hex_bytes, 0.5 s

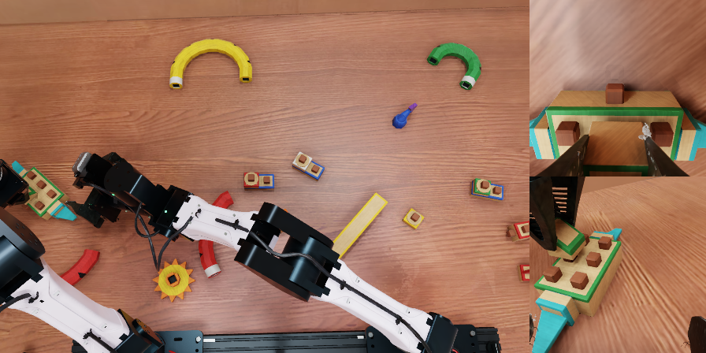R -371 839 287, -89 33 31, 35 9 93, 91. L -501 841 269, 0 100 1, -76 0 65, 31. Camera 908, -1 94 34, 100 1 0

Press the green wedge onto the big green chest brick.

80080080080080080000A8157A78D786D8197F5FFF
